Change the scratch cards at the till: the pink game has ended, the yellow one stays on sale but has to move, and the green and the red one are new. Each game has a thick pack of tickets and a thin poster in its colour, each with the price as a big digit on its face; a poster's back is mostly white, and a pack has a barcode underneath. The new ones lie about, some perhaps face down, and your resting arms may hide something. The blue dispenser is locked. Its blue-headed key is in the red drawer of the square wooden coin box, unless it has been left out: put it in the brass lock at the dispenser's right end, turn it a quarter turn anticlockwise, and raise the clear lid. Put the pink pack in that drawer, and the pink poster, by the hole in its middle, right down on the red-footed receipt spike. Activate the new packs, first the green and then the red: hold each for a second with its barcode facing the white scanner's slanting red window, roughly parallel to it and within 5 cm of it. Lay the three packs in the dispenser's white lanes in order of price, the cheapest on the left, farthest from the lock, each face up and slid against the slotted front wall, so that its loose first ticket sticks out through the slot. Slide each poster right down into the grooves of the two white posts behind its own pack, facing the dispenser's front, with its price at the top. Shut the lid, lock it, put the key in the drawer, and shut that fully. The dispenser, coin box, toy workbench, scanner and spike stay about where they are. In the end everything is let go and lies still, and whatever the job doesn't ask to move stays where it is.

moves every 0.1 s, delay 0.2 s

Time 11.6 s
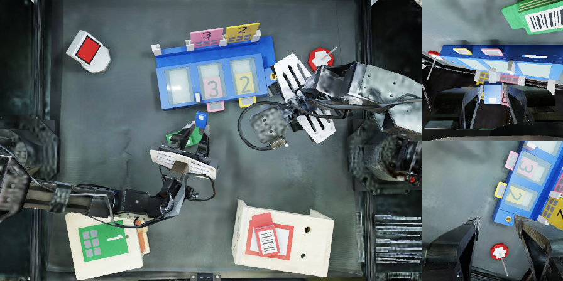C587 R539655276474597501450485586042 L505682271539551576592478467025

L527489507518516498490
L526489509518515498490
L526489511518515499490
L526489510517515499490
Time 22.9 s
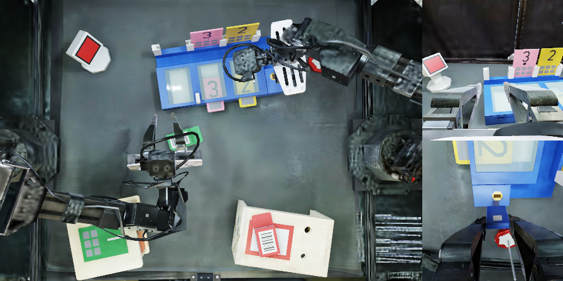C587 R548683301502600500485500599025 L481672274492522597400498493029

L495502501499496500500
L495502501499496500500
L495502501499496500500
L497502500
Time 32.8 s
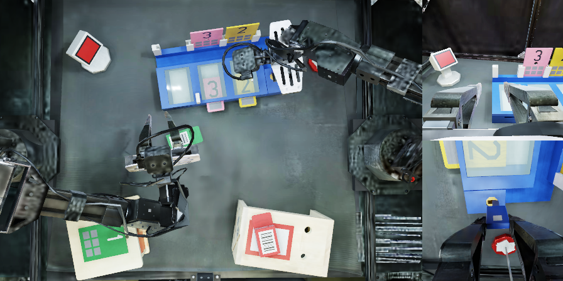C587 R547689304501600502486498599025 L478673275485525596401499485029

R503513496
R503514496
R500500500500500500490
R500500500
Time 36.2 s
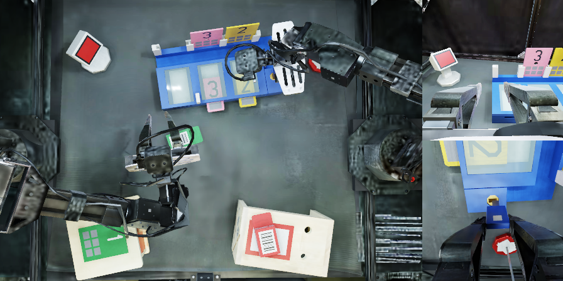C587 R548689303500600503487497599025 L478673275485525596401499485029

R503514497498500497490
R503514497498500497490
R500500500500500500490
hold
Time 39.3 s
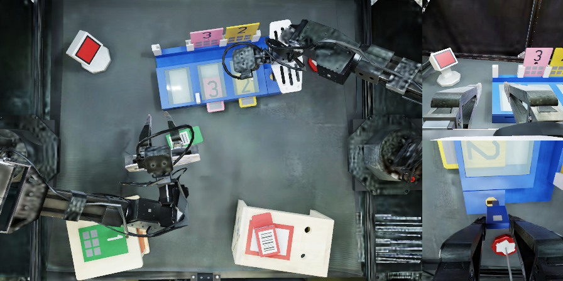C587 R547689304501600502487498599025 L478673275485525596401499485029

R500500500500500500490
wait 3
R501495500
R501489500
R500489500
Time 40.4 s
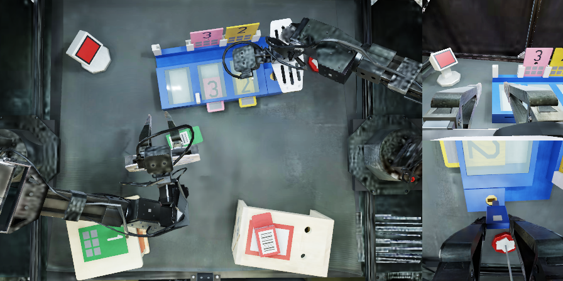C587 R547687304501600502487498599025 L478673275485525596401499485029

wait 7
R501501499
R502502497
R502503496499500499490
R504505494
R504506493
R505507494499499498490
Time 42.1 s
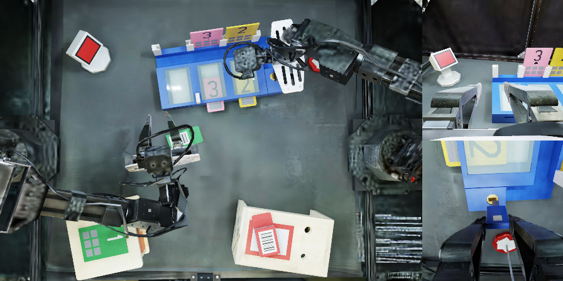C587 R548687303501600502487498599025 L478673275485525596401499485029

R504507496
R504508496
R503508497
R503507497
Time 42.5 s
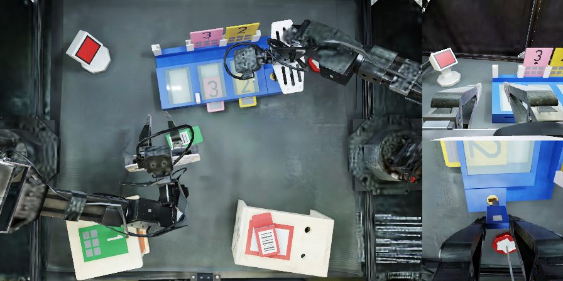C587 R548688303500600502487498599025 L478673275485525596401499485029

R504509497
R504510497
R503511497
R503512496498500497490
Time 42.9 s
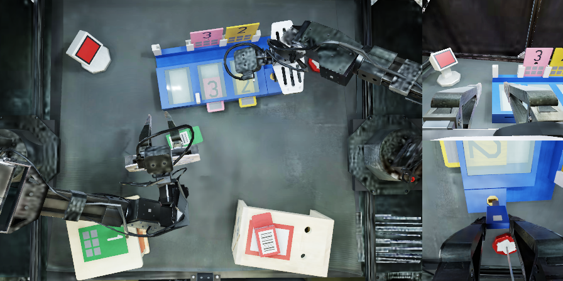C587 R548689304500600502487498599025 L478673275485525596401499485029

R503514496498500497490
R503513497
R503513497
R500500500500500500490
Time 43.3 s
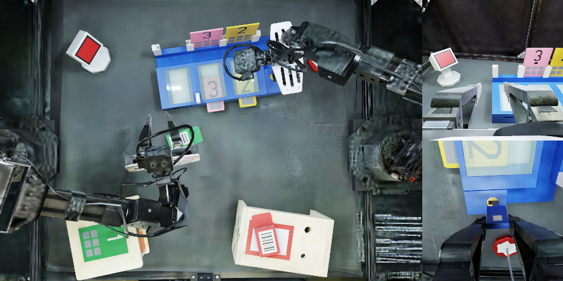C587 R548690304500600502487498599025 L478673275485525596401499485029

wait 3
R500495499
R500489499
R500490499
R500495500
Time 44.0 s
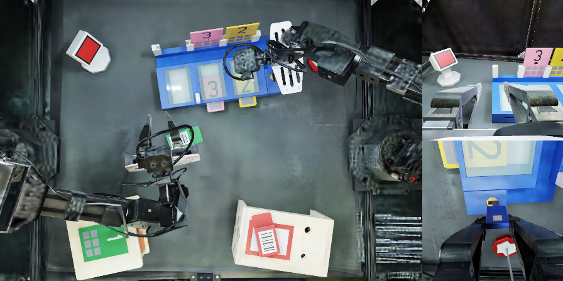C587 R548688304501600502487498599025 L478673275485525596401499485029

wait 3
R500500500
R500500499
R500502499500500499490
R501503498
R502504497499500498490
R504506497
R504507496498500497490
R504507496498500497490
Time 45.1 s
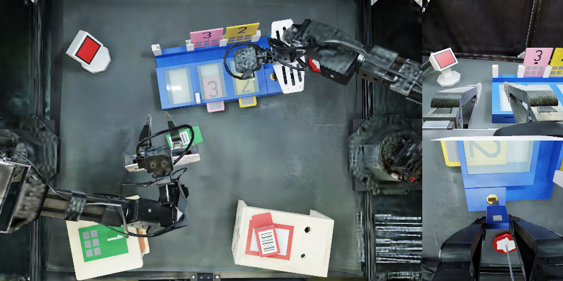C587 R548687303501600502487498599025 L478673275485525596401499485029

R504509496498499497490
R503509497
R502509497
R502509497
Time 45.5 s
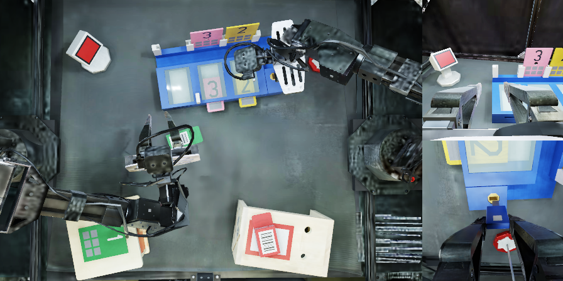C587 R548688303502600501487499599025 L478673275485525596401499485029

R503508497
R503508497
R503508497
R503508497
R503506497
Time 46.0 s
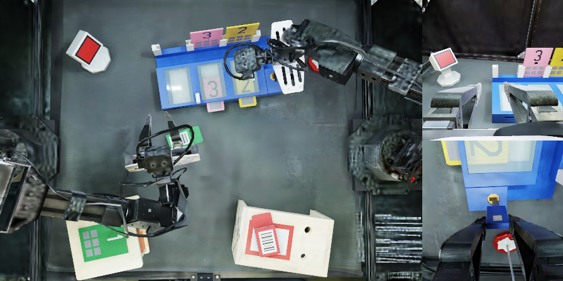C587 R549689303502600501487500599025 L478673275485525596401499485029

R501503498
R500502498
hold
hold
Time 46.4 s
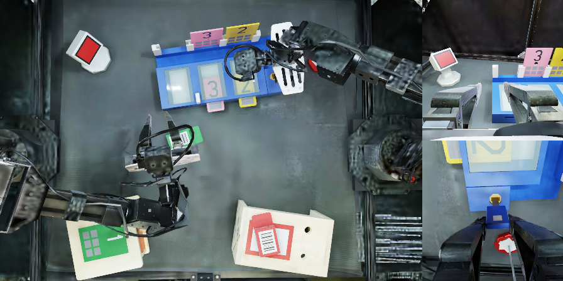C587 R549690303503600500486500599025 L478673275485525596401499485029

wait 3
R500500501
R500501500
R500503501
R499504501
R500506501
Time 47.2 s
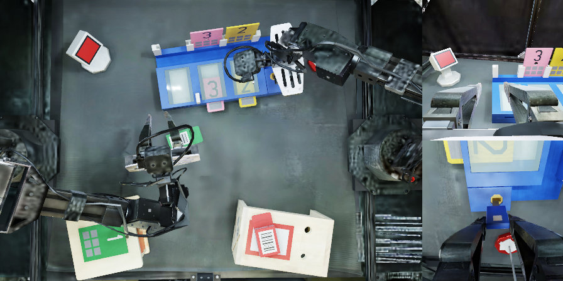C587 R549690302503600500486500599025 L478673275485525596401499485029

R500507500
R500507500
R500507500
R501507500
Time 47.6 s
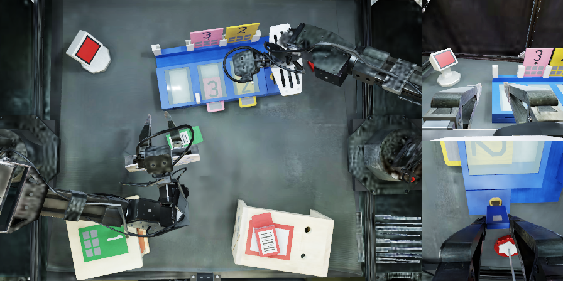C587 R549692303503600500486500599025 L478673275485525596401499485029

R501508499
R500505500
R500505500
R501506500
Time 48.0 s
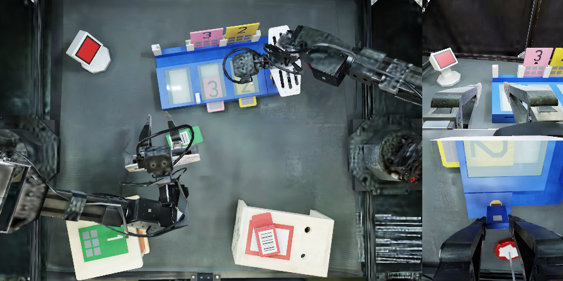C587 R549695303503600500486500599025 L478673275485525596401499485029

R501507500
R500506500
R500500500
hold
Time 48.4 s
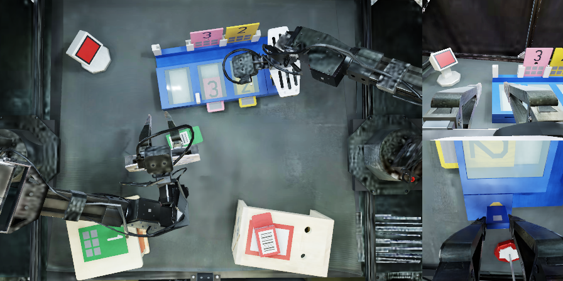C587 R549695303503600500485500599025 L478673275485525596401499485029

R501500499
hold
R501500499500497500490
R501500500500494500490
R501500500500488500490
R501500500500483500490
R500500500500480500490
R501501499500478500490
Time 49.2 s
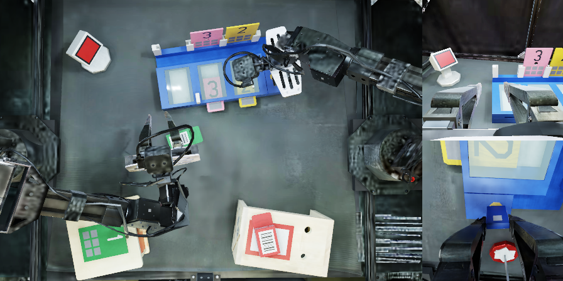C587 R549695303503600501469500595025 L478673275485525596401499485029

R500500500500478500490
R500500500500478500490
R500500500500478500490
R500500500500477500490
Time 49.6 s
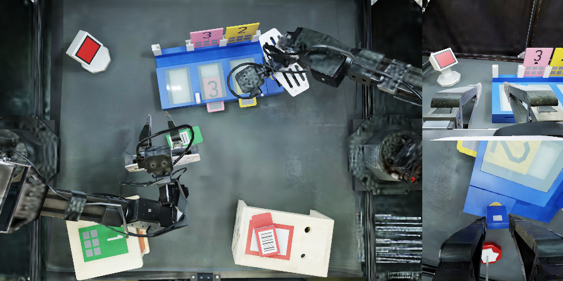C587 R548695303503600501444500583025 L478673275485525596401499485029

R500500499500477500490
R500500499501477500490
R500501500501478500490
R500500499500478500490
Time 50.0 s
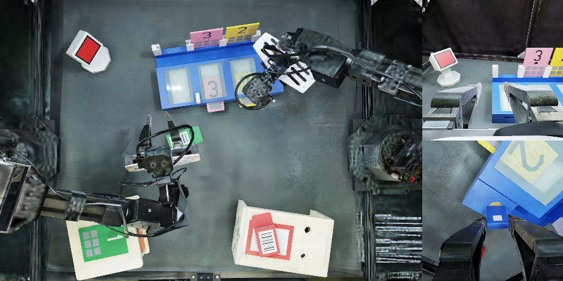C587 R548695303502600502422500563025 L478673275485525596401499485029

R500500499500478500490
R500500499500478500490
R500500499500478500490
R500500499500477500490
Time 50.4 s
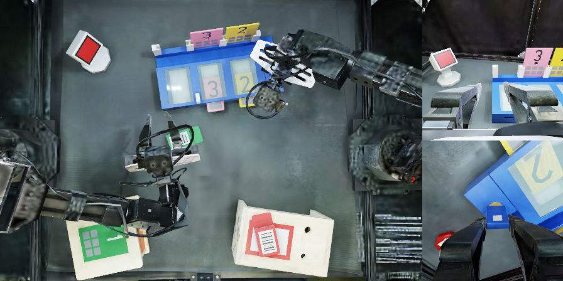C587 R548695303502600503409500541025 L478673275485525596401499485029

R499500499500477500490
R500500499500478500490
R500500499500478500490
R500501499500478500490
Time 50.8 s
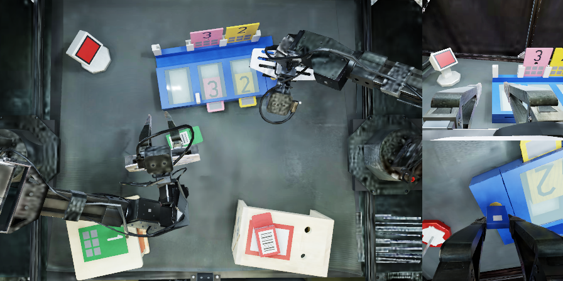C587 R548695304501600503400500509025 L478673275485525596401499485029

R500500499500479500490
R500501499499480500490
R500500499499485500490
R500500499500490500490
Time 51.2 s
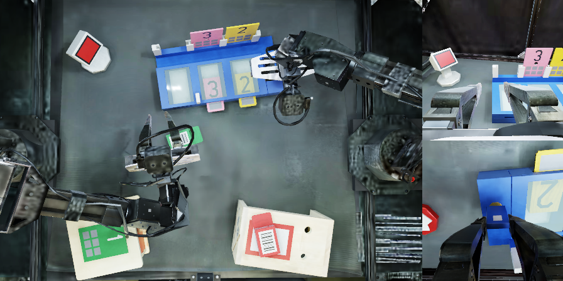C587 R548695304500600504402501483025 L478673275485525596401499485029

R500500499500495500490
hold
hold
hold
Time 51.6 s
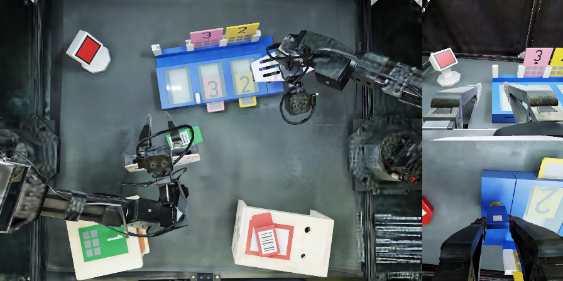C587 R548695304500600504403501477025 L478673275485525596401499485029

hold
hold
R501500499500499500515 L506504500
R501500498500500500515 L512509501
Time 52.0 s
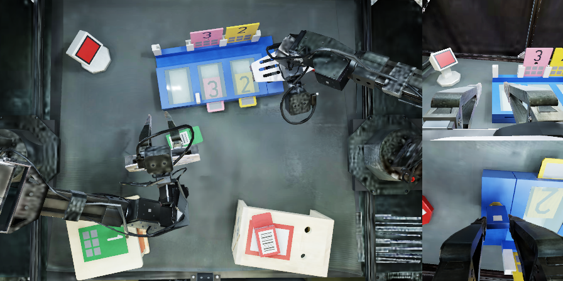C587 R548695304500600504403501477025 L478673275485525596401499485029

R500496499500500500511 L523516502
R500490500 L531521503
R500488501 L530520503
R500479501 L531520504
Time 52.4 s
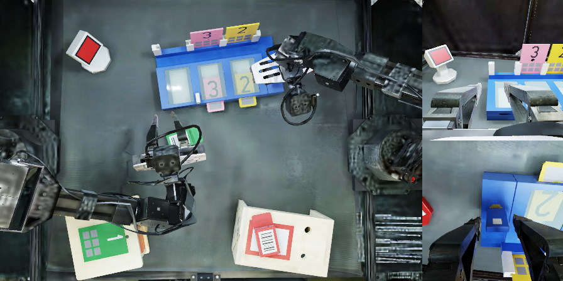C587 R548695303501600503403501476039 L484678275485524596401499485029

R500472500 L533522504
R501469500 L533522505
R506467493 L527520507
R511465487 L521517509
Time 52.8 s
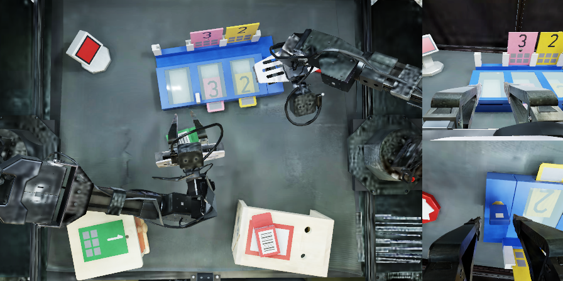C587 R550688301501600503403502476039 L495687277485524596401498485029

R514467485 L517514509
R518472481 L511509507
R522474478 L507504506
R523474476 L504502506
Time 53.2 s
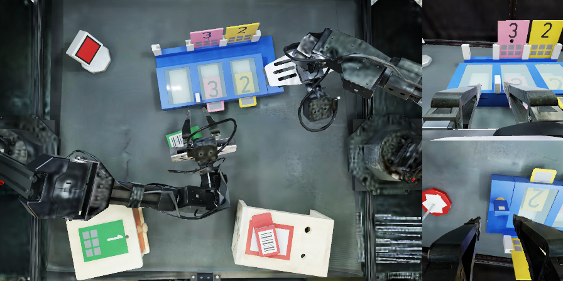C587 R555677296499600504403500474039 L499692281485524596401498485029

R518481482 L503501504
R516484484 L503499502
R516485485 L503498500
R515485485 L502498499
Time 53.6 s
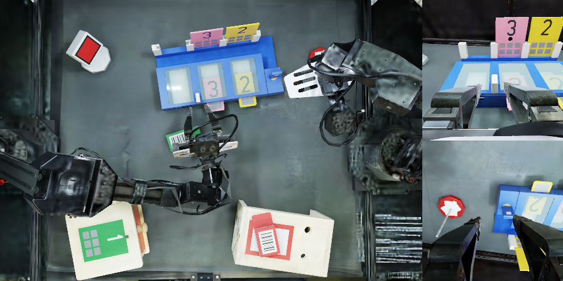C587 R560670290499600504403500474039 L500693282485525596401498485029

R513487488 L502499499
R511490490 L502498499
R508493493 L502499499
R506495494 L502499499
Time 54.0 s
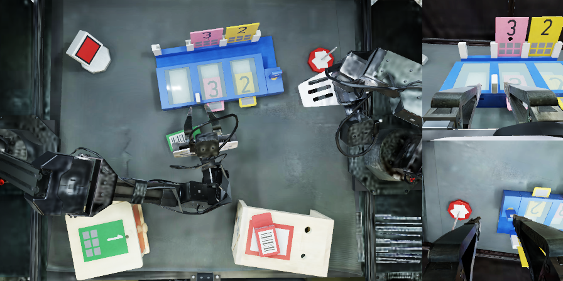C587 R565665285499600504403500474039 L500693282485525596401498485029

R506496495 L502498500
R505497496 L501498500
R505497497
R504497497
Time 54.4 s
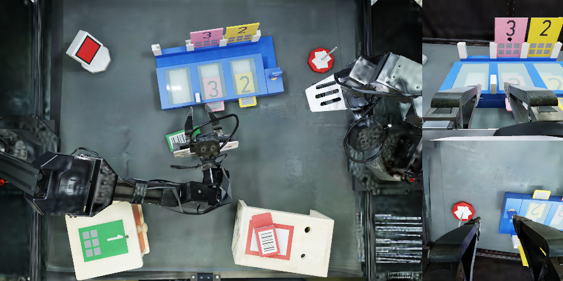C587 R567663283499600504403500474039 L500693282485525596401499485029

R504497497
R503497497
R502499498
hold
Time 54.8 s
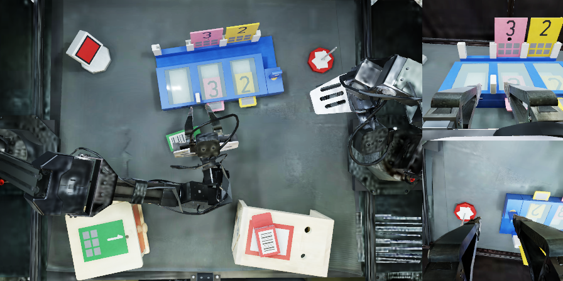C587 R568662282499600504403500474039 L500693282485525596401499485029

hold
hold
hold
L500501501
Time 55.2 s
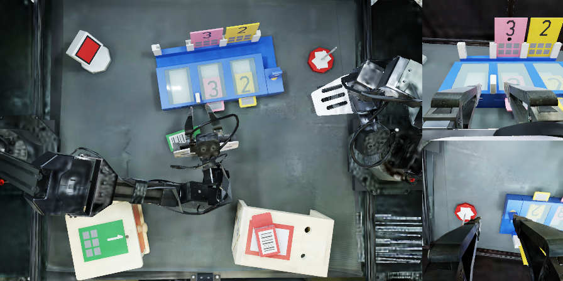C587 R568661282499600504403500475039 L500693282485525596401499485029

L500502503
L499505508
L498508512
L497508511
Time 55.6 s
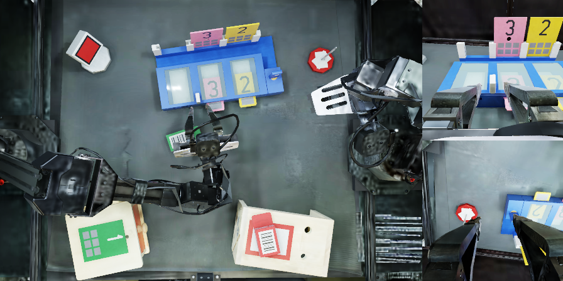C587 R568662282499600504403500476039 L501693283486525596401499486029

L496508510501500501500
L496509508
L496510509
L496510509
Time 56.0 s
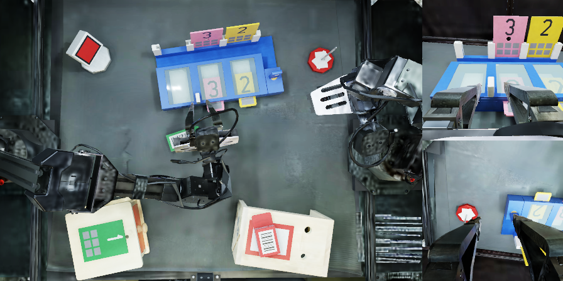C587 R568662282500600504403500476039 L501695286487525596401500486029

L495510509
L496510508
L496509506
L496507504
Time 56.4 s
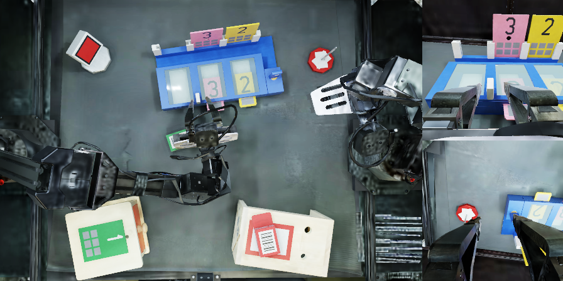C587 R568662282500600504403500476039 L500696288487525596401501486029

L495507503501499502495
L496506502501499502495
L496506502501499502494
L496506502501499502494
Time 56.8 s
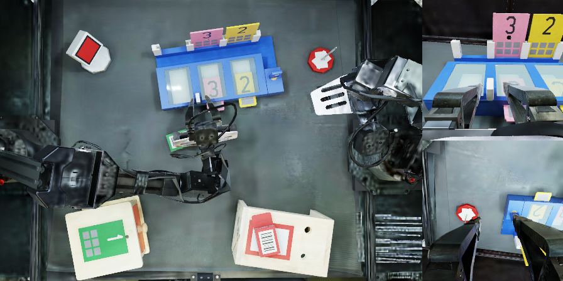C587 R568662282500600504403501476039 L500696288486525596401501486025

L497504502501500501494
L498502501500500501494
L499501501500500501494
L500501500500500500494
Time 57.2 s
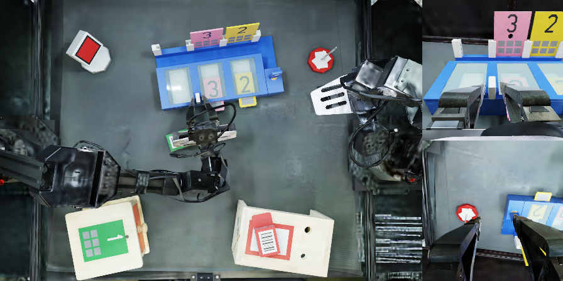C587 R568662282500600504403501476039 L499697289486524596401500485017

L500501500500500500495
L500500500500500500495
L500500500500500500495
L500500500500500500495
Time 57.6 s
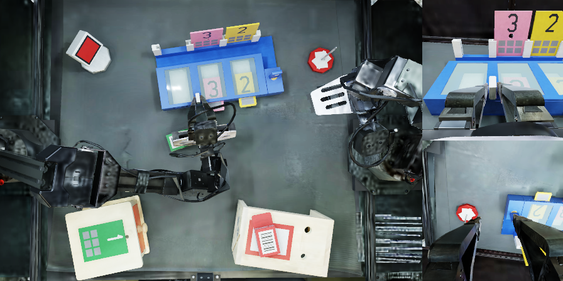C587 R568662282500600504403501476039 L499697289486524596401499485010

L500500500500500500495
L500500500500500500507
hold
hold
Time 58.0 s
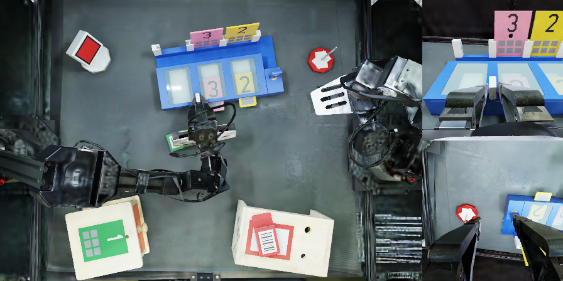C587 R568662282500600504403501476039 L499697289486524596401499485010

hold
L500498500498500500500
L500496500496500500500
L500492501491500499500
L501486502486500498500
L500482504483499497500
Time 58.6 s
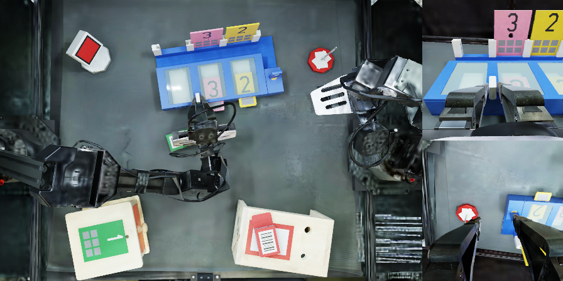C587 R568662282500600504403501476039 L499698289486527595401499486010

L500478505481500496500
L500478507481500496500
L501477508481500495500
L501478510481500495500
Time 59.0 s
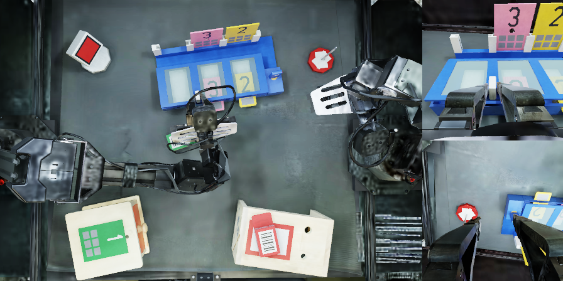C587 R568662282500600504403500476039 L499693290487550586401498486010

L502477510482500495500
L501478512483500495500
L502477513483499494500
L502478515482499494500
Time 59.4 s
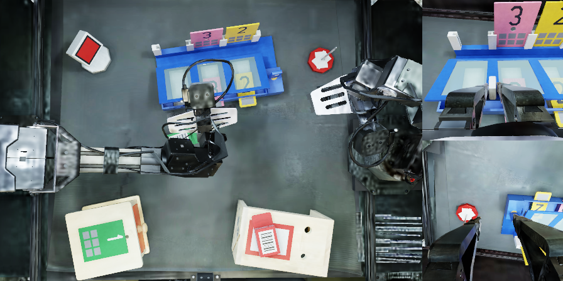C587 R568662282500600504403500476039 L499688292489568573401498487010

L502478516481499495500
L501479518481499494500
L501479519482499494500
L501481520482499494500
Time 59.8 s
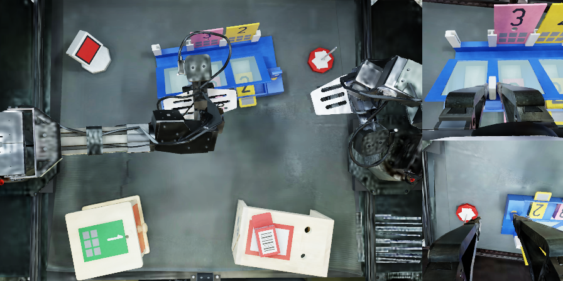C587 R568662282500600504403500476039 L499685294490582557401497487010

L500482521482498495500
L500485523482498495500
L499487524482498495500
L499489525482498495500
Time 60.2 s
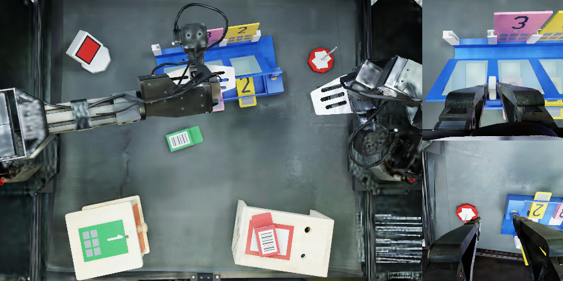C587 R568662282500600504403500476039 L498681299493594534401497488010

L499490526482498495500
L499492526481498496500
L499495525481499496500
L499496525482498496500
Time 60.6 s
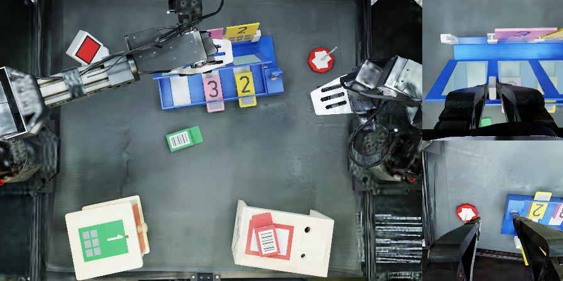C587 R568662282499600504403500476039 L497678304497599510401498488010

L499498524485498496500
L499499520489499497500
L500500516491499497500
L500501514491500498500
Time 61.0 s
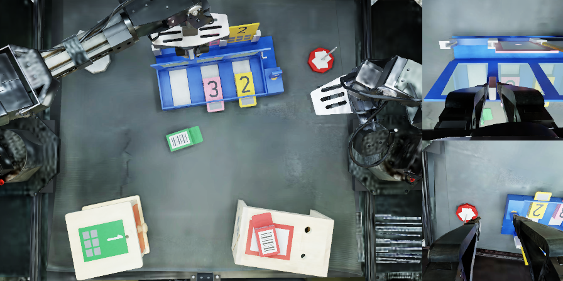C587 R568662282499600504403500476039 L496678310500600494401499487010

L500501513491500498500
L500501512492499498500
L500501511493499497500
L501501511494500498500
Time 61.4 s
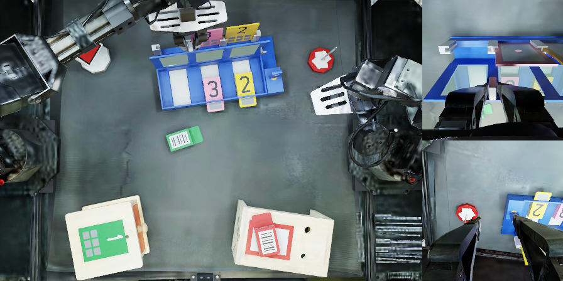C587 R568662282499600504403500476039 L496678313501599483401499487010

L500501508496500498500
L501501506
L501500504
L501501504
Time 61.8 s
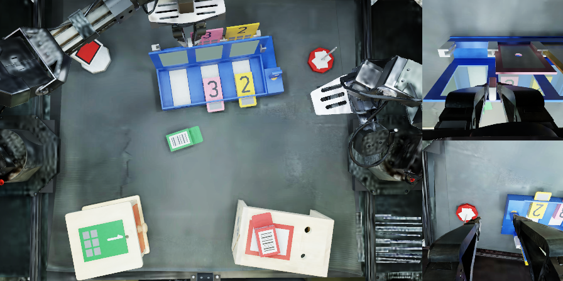C587 R568662282499600504403500476039 L496678314502597477401499487010

L501500504501500499515
L501500504501500499515
L502498502500500499509
L503497500
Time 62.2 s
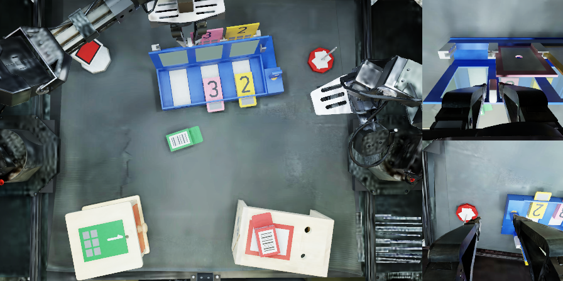C587 R568662282499600504403500476039 L495679316502597477401499486024

L503497498
L502497498
L502498498
L502498498
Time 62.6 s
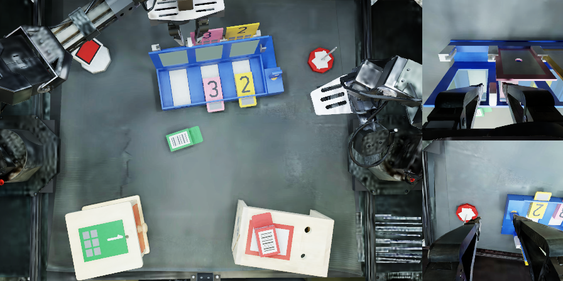C587 R568662282499600504403500476039 L495679316503597477401500486024

L501498499
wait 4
R494501496499503501500 L500493500503500500500
R490503491498506501500 L500488500505500500500
R478506483496510502500 L498480498508502500506
R470508477495513503500 L496474496511504499506
